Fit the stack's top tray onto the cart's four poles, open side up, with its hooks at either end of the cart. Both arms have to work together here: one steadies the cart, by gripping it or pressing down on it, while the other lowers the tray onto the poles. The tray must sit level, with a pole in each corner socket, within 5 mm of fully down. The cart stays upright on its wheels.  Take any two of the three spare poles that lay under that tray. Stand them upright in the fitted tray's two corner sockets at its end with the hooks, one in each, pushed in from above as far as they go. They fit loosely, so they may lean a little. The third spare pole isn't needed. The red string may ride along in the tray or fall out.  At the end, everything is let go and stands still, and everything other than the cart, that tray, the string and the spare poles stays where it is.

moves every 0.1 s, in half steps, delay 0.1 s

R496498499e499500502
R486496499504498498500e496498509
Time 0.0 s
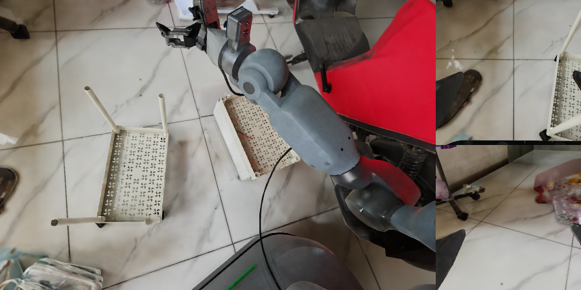C567 R488595377435526571574499568102e604589265 L415596250475557578595501530102e470553108

R470490497509496494500e491496518
R457486497514494491500e487492530
R442478494518494489500e482490539
R430474492524492485500e479486547
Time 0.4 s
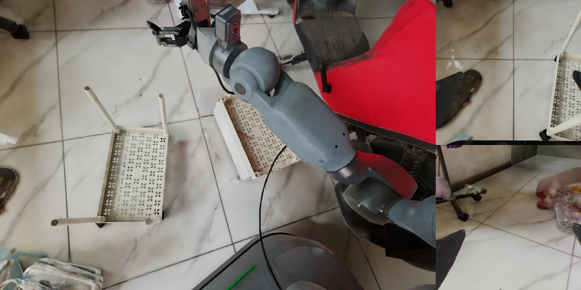C567 R480593376434523572571489569102e602588270 L415596250475557578595501530102e470553108

R420466487529488485500e474482553
R415462486535488484500e474476561
R412458481541488483500e472470564
R408452475545486481500e468466569
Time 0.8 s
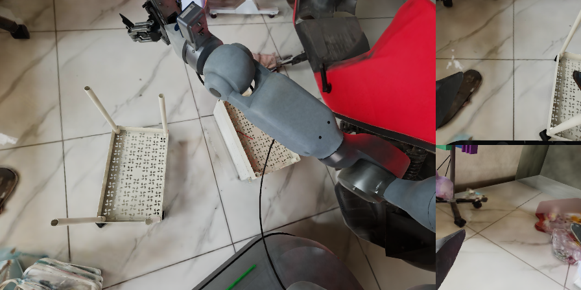C567 R463585373431513571563464568102e597583281 L415596250475557578595501530102e470553108

R409448471550486480500e468458571
R411444468556486480500e469450574
R415448460559484479500e469444574
R422448458563482480500e470438573
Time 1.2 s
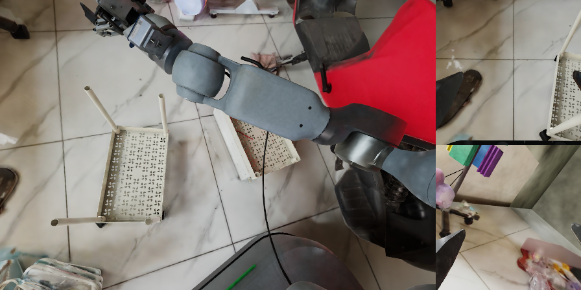C567 R445573367425496566550431553102e591574295 L415596250475557578595501530102e470553108

R431452455566480480500e474432571
R442460454569480479500e476426567
R452468454570478481500e479420564
R464482455570476481500e481416558
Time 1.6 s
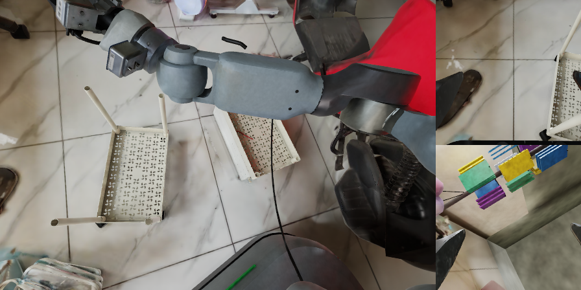C567 R433563356414479547533408519102e586560308 L415596250475557578595501530102e470553108

R478494463570476478500e484414553
R492506471568476477500e488410549
R507514480565476477500e492410544
R522526491564476476500e495410536
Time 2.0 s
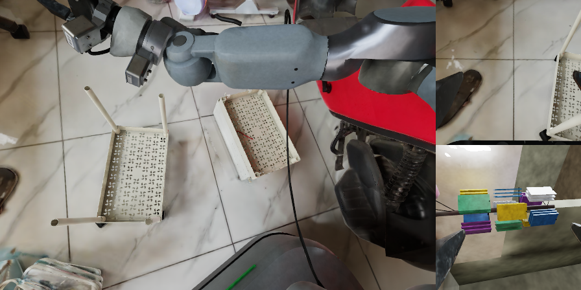C567 R430563348405476518519405476102e583542318 L415596250475557578595501530102e470553108

R536532505561476473500e499412532
R549538518556476472500e503414525
R560538530551478473500e504418521
R568540539546482472500e506422515
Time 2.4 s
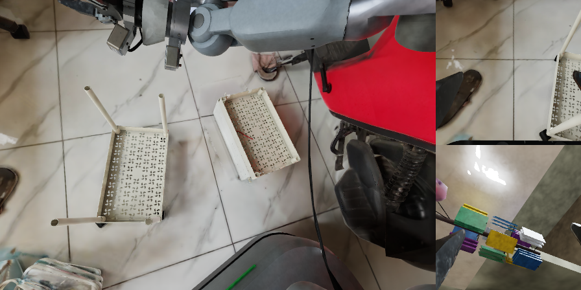C567 R439571348401492493511419443102e583526324 L415596250475557578595501530102e470553108

R575536547542484472500e509428512
R577532551536486472500e510434507
R577526554531488476500e509442504
R572520550525490477500e509450502
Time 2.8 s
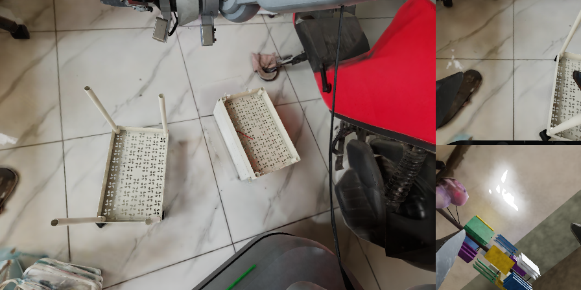C567 R454578356402513482505435424102e585513325 L415596250475557578595501530102e470553108

R568516547521492479500e510456500
R555508540517494485500e508466499
R543508530511496488500e506476499
R527506518506498492500e506484499
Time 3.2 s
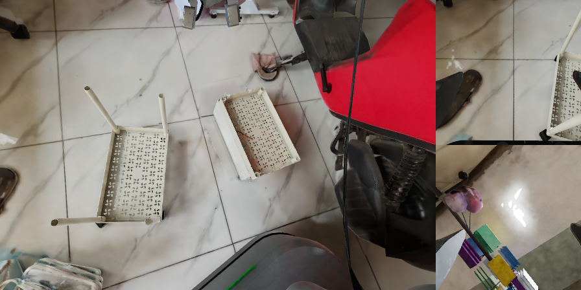C567 R464580363405526480502444417102e586506326 L415596250475557578595501530102e470553108

R511500508e504492501
R503498502
hold
hold
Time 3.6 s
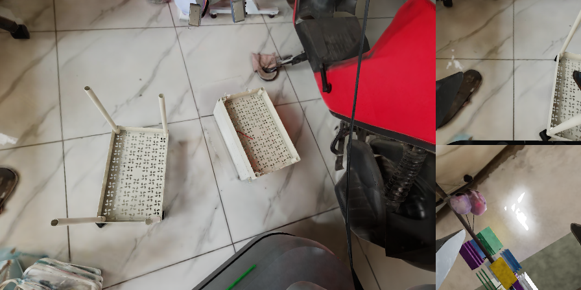C567 R466581365406529480501445416102e587505325 L415596250475557578595501530102e471553107

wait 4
R524518501506496495485 L509512494507506500490
R549538502510492490485 L521524489514512501490
R562548504511492488489 L523540477514514498493e521470476
R542534504509494492500 L513532483510508497500e509478484
R540532503509494492485 L512534481508508499490
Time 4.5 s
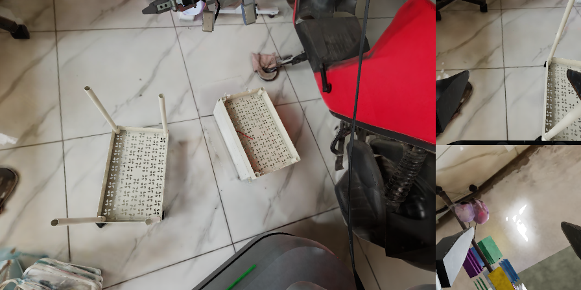C567 R476588365410537477502451413087e589504325 L419600248482548586598498522093e474550104

R549538502512492491485 L521530486513514500490
R562548504512490487490 L523540480514514498492
R542534504507494490500 L512530484508508499500
R539532505509494492486 L513532483508508499489
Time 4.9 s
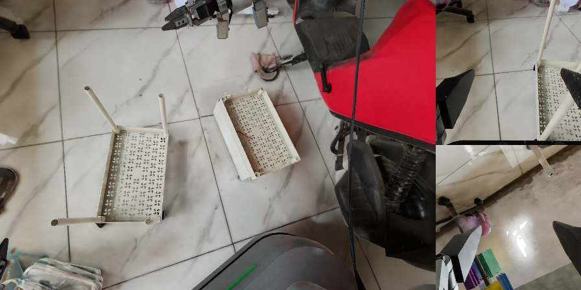C567 R485595365414545475504457410073e590504325 L423605246490540591599497513083e476549103

R552540502513490490486 L521528486516514499490
R562546504512490487490 L520540480516514499493
R542530504508494493500 L510530487508508499500
R539530505508494493489 L512530487510508497489
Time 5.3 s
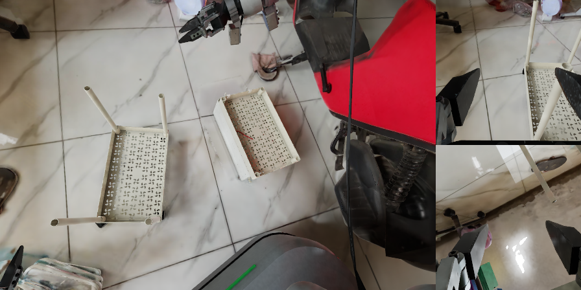C567 R495602366419552473507464407060e591504325 L427611243498530595600496503073e476551104

R552542502511490488489 L520526487516512499490
R562550502514490485493 L519538482516512499493
R542532502509494492500 L510526487510508500500
R540530503509494492492 L510528493510508500491
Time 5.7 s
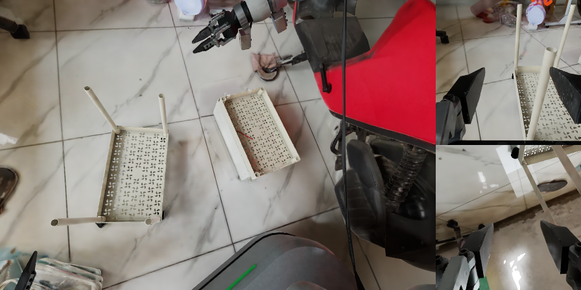C567 R505610366425560473511471405050e592505325 L431615241507520598600496494064e476556107

R552540502511490488492 L521526496516514499491
R560548503512490487494 L524536495517514498493
R542532504509494492500 L511528496510508500500
R542534502510492490494 L515528507510508500495
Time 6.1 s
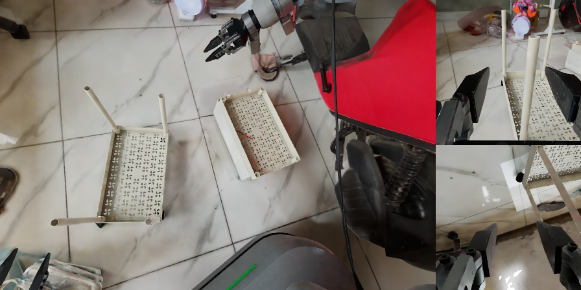C567 R515617366431567473515477404042e592505325 L436620240516510598599498484055e476563113

R550542503512490487495 L527526518516512499495e515560549
R559546502512490487500 L530534523517514498500e520570563
R538530499509492492500 L515524517511508498500
R541532499507492490500 L497510508
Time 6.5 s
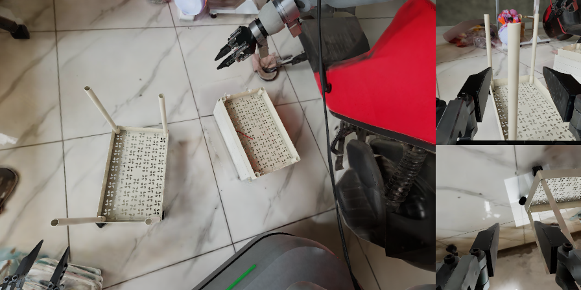C567 R525625367439575474520483403037e593504325 L441625244525500597597499475051e478571120

R550540500512490487500
R559548502514488485500 Le526518512
R538530496509492492500 Le532522514
R538532499510492490495 L494496501
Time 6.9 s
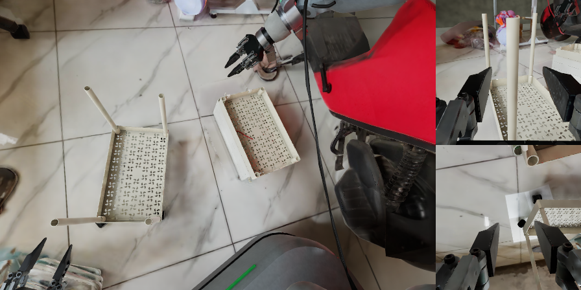C567 R534633367447582477526489404037e592504325 L442625244525500597597499475051e480574123

R551540499511488488495 L494498501
R556544500512488487500
R540534498508492489500
R531526496506494492500 Le516510509
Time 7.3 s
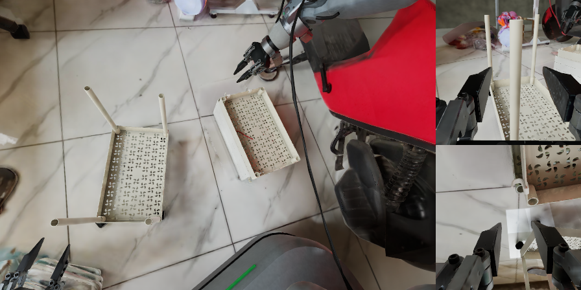C567 R545640368456588480532495405033e592505325 L441625244525500597597499475051e482575124

R528524499508492493500e510506500 Le518512509
R530524497505494494500e513506500 L497498500
R520518497505496496500
R516516499505496496500
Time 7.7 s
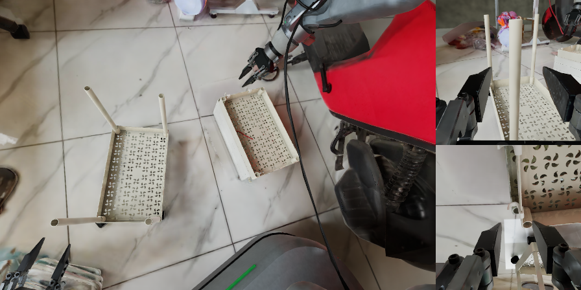C567 R550644368461590483536498407033e593505325 L441625244525500597597499475051e483577125

R514512495502498497500
R512512497502498497500
R512512497502496497500
R511510498e511506498
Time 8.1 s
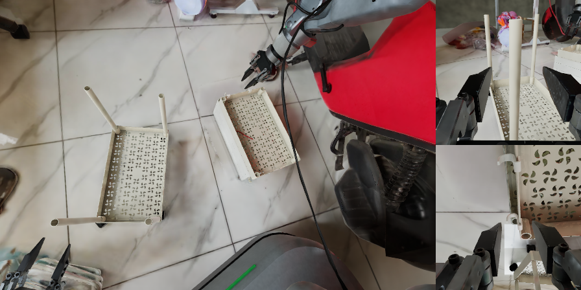C567 R553646368463592484537499407033e593505325 L441625244525500597597499475051e484577125

R511510498502496497500e514506498 Le508506506
R507508500 Le511506506
R498504499 L496498502
L496498502
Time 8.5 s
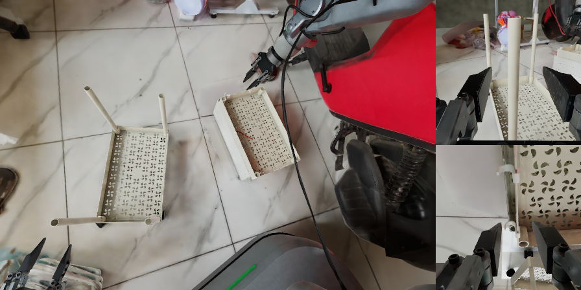C567 R555647368465592484539499408033e595506325 L441625244525500597597499475051e485577126

hold
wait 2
R498522496 L504500521
R498540496 L509500537
R499544494 L511496541
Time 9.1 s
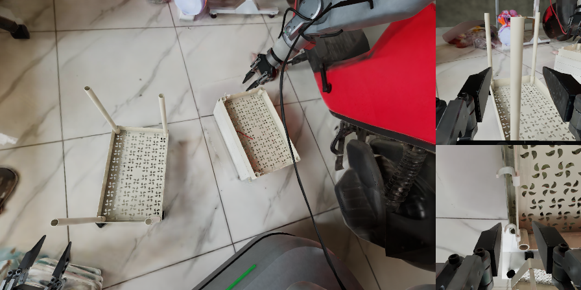C567 R555652367465592484539499408033e594509325 L442626247525500597597499475051e485578127

R498534499 L509496532
R499526502 L508496526
R498522503 L506498522
R498518503e507522498 L505498519
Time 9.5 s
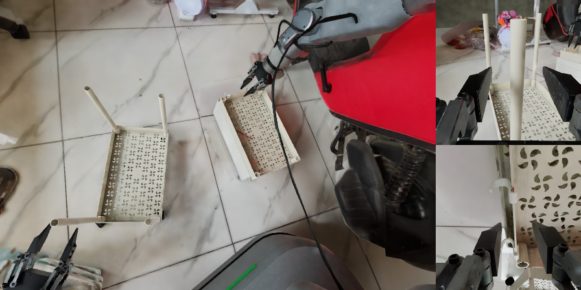C567 R555658367465592485539499408033e592515325 L443625253525500597597499475051e485580130

R497516500e510518497 L505498516e512512514
R499514502 L506498515e515512514
R500514500 L502494514
R500514500 L502496514
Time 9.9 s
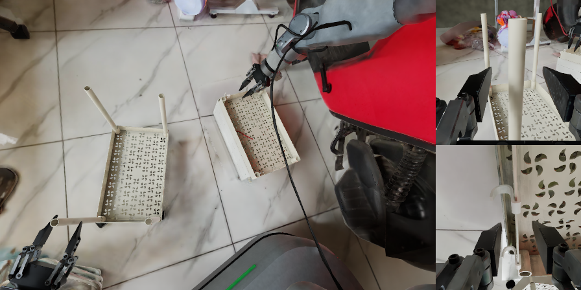C567 R555661367465592485539500408033e593519325 L444625255525500597597499475051e486582132

R496508499 L502498511
R497504500500500500467 L502498507502500501460
R497500500500500500467 L500498503500500500460
R497500500500500500479 L500498500500500500461
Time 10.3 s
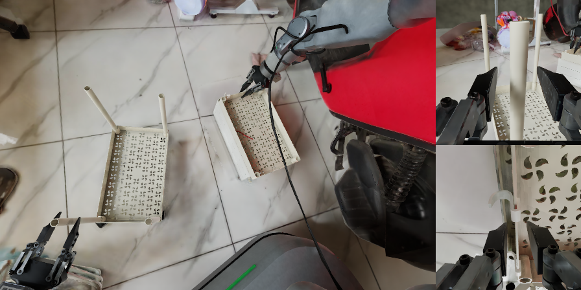C567 R555662367465592485539500408003e592520324 L444625257525500597597499475021e486582132

L500498500500500500479
L500498500500500500486
L500498500500500500486
L500498500500500500486
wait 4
R500466500
R498432499
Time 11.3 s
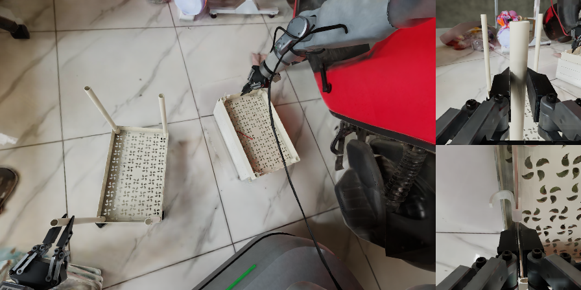C567 R554660367465592484539499408003e593517325 L444625257525500597597499475014e486582132

R478416496497500500498
R455420486493502500498
R431424475486502499498
R418426473484502498498
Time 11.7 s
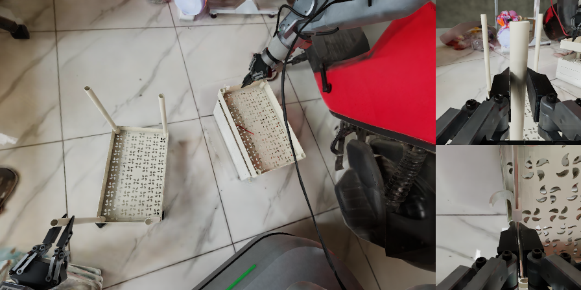C567 R548644365466592480537494407003e593505325 L444625257525500597597499475014e486582132

R409426474486500499498
R412426473486500499498
R415428473485502496498
R414426475485502496498
